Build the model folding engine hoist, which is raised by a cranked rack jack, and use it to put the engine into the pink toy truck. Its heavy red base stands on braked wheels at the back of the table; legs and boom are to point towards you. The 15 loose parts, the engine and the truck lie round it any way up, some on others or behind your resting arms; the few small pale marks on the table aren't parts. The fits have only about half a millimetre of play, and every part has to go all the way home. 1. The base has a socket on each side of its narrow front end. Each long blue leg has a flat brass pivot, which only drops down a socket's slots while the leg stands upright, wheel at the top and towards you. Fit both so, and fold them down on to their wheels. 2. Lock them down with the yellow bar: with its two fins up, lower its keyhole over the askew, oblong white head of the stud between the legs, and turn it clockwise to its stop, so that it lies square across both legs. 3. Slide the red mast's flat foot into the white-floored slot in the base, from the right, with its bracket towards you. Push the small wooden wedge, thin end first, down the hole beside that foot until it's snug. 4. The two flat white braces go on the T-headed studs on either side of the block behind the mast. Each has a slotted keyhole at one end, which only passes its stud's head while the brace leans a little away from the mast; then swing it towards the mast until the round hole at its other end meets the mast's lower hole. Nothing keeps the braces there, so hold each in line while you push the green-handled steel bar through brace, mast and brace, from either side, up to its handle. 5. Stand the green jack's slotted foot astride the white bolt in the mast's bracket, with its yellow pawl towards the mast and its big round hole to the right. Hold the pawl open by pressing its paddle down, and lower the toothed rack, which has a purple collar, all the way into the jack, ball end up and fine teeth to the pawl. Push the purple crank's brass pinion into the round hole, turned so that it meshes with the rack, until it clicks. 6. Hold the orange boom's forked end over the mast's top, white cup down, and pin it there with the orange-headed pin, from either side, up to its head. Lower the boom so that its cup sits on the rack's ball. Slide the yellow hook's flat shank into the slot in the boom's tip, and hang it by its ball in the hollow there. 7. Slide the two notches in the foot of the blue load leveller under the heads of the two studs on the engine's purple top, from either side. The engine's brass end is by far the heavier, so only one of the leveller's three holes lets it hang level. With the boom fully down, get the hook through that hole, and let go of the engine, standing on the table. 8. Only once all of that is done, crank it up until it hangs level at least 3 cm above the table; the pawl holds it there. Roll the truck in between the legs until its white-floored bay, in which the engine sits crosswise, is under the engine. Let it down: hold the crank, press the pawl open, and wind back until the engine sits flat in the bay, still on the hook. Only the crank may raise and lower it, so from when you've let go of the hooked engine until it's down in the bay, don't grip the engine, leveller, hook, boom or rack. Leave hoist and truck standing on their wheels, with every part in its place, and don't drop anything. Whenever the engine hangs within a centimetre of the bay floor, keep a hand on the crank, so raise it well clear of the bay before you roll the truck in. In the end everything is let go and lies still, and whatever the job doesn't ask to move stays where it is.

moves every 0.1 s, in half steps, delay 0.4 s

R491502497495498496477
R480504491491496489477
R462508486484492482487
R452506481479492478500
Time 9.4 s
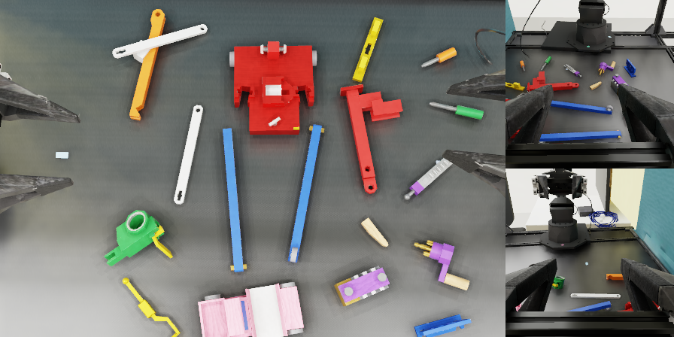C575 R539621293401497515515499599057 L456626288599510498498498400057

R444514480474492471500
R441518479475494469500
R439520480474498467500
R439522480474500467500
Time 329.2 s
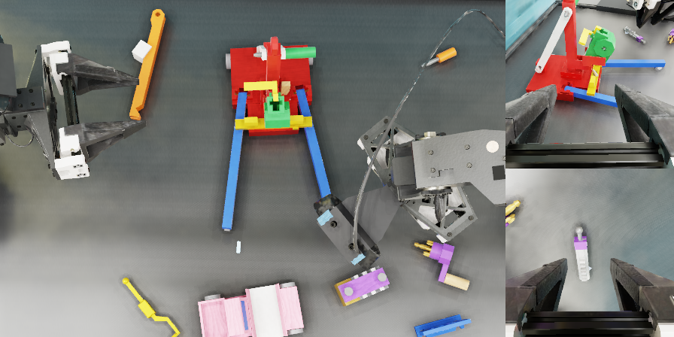C575 R546682294516597516438497578038 L464658313597517520520498402050

R516514499500498493500
R511510498498498494500
R508508497
R507506500
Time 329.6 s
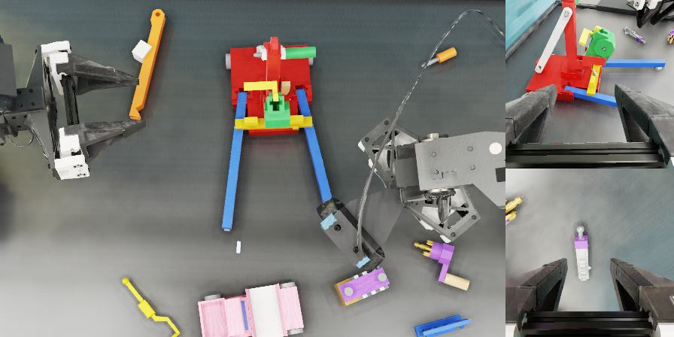C575 R547683294516597516437497577038 L464658313597517520520498402050

R504504499
R504504499
hold
hold
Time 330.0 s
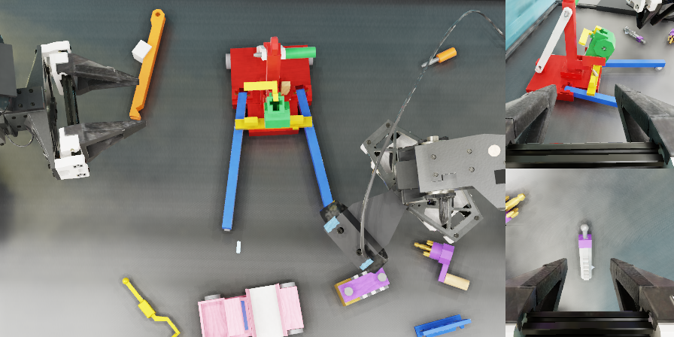C575 R548684294518597516436499576038 L464658313597517520520498402050

hold
hold
R502516503502502499500
R506530506
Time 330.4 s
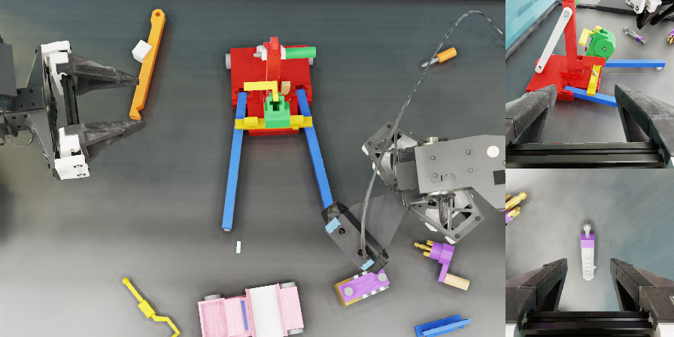C575 R549684294519597516436500576038 L464658313597517520520498402050

R506528506
R505526508
R505524508
R504522507
R505520508
R504512507
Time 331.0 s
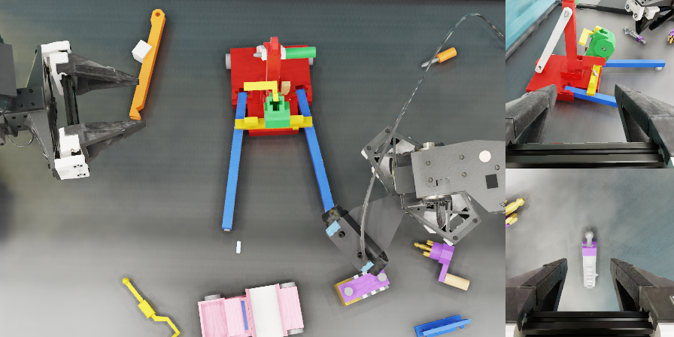C575 R549688294520597516435500576038 L464658313597517520520498402050

R503512508
R503512508
R504514507
R504512507
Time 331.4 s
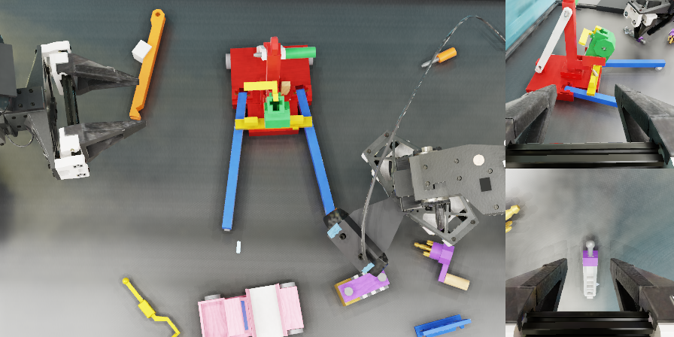C575 R550692294519597516435500576038 L464658313597517520520498402050

R503510508
R502506506
R503502505
R501502504
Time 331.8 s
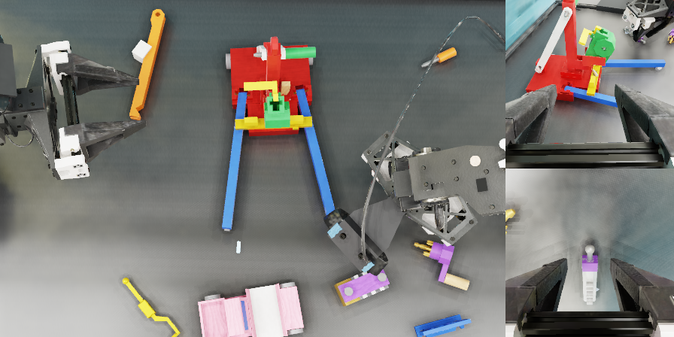C575 R550694294519597516435500576038 L464658313597517520520498402050

R502500506
R501500504
hold
hold
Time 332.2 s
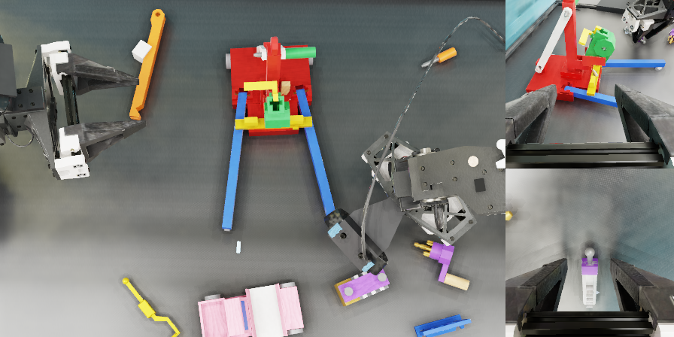C575 R551695295519597516435500576038 L464658313597517520520498402050

hold
hold
hold
hold
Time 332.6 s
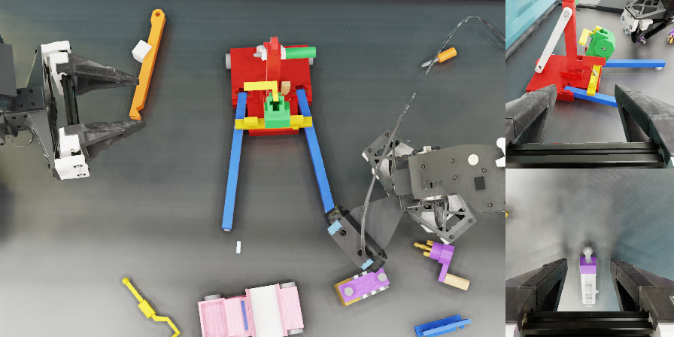C575 R551695295519597517436500576038 L464658313597517520520498402050

R500500500501502502462
R500500500500502500462
R500498500500500500476
R500500500500500500487
R500498500500500500487
R499498498500500500487
hold
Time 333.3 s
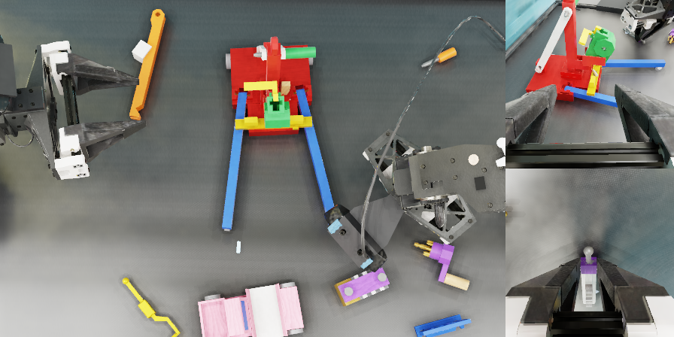C575 R551695295519597517436500577013 L464658313597517520520498402050

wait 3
R497478499 L511502495498506501460
R494456499 L525502491493512504460
R475434502509506506490 L546498487491518508463
R459424503518510510490 L559498488490522514481
R463446502515508509490 L543498493495516510500
R455454501520510513490 L550500503497514517500
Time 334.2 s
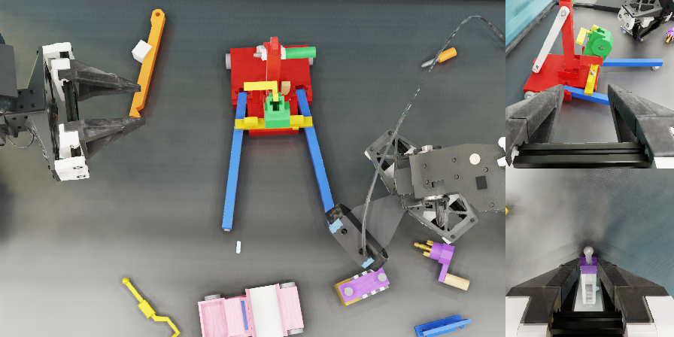C575 R552694295521596517437500577013 L464658312597517517518497402029

R442454502528516517490 L565500508498518523500
R432450502533520521490 L575500527502514529500
R427450498533518524490 L574498545508508531500
R433454496530518524490 L568496561515500526500
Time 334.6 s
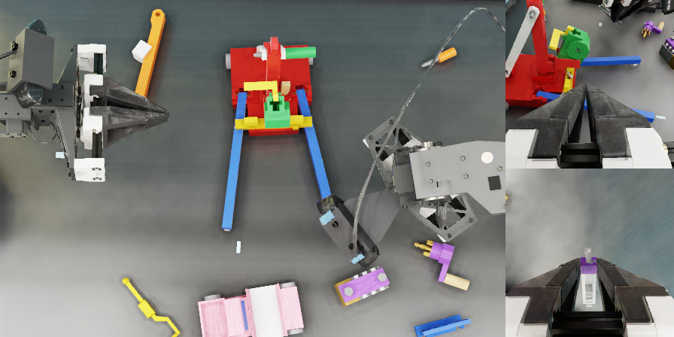C575 R548684296519595523442492581013 L472659308597525504507491401000

R436456494528518525490 L565488570519494521500
R450464492520512520490 L550486563517492515500
R448462491521512525490 L549496542512494507500
R441458491524516530490 L554506527508496502500
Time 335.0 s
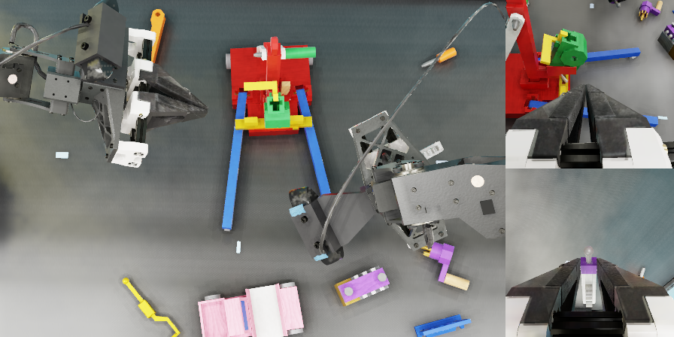C575 R538676297512592538456470585013 L484660311591542496500491400000

R437454488526518533490 L540502517505498497500
R438454486526520533490 L525494505
R442452488525520534490 L512486504
R446454490524520537490 L510484505
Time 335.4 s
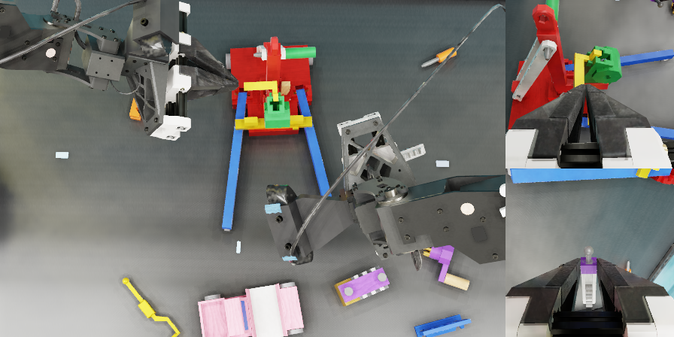C575 R530670296506587549471454584013 L492661320586551502504498400000

R452456493524520537490 L509484503
R454456492524520537490 L509482503
R458458494524520537490 L506486501
R459458496522520538490 L506490501
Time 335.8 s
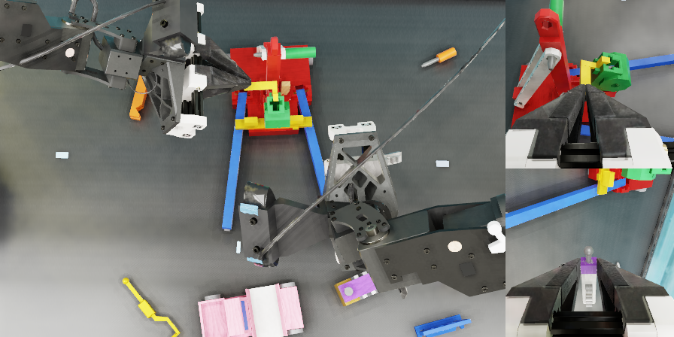C575 R522664295498579562494438579013 L495663321586551503505499400000

R463462498522520538490 L503492501
R464462500522520538490 L500494500
R466464503522520538490
R469464504523520540490
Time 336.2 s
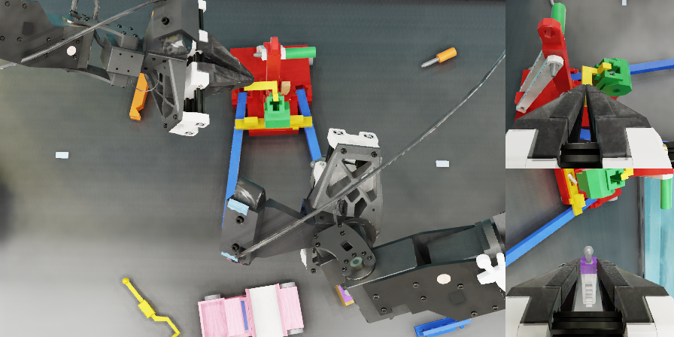C575 R516658294492569572519430569013 L496662321587550504505499400000

R473466506523518540490 L499496498
R474466508523518540490 L499496498
R478468510523518540490
R478468514525518541490
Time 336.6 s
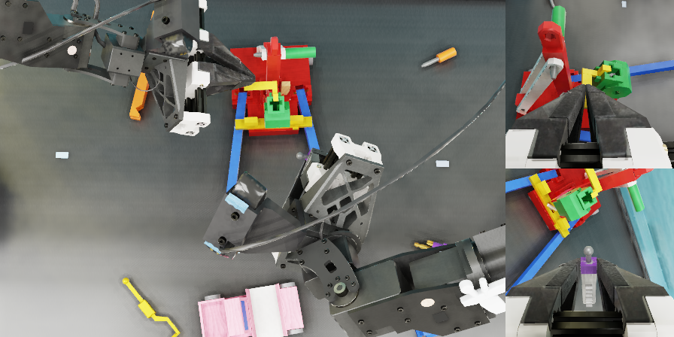C575 R511654295490557581543429555013 L496661321587549504504500400000

R481470515526516540490
R482470516526516540490
R484474520526514540490
R485474521527514542490
